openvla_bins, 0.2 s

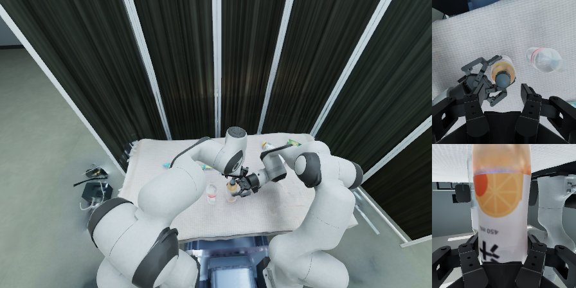R 86 255 1061, -92 32 -23, 39 70 -60, 56. L 86 164 953, 3 64 77, -98 -13 14, 52. Camera 1116, -2 -64 -77

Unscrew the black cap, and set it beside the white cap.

127 128 128 128 128 128 52 131 128 128 128 129 129 156
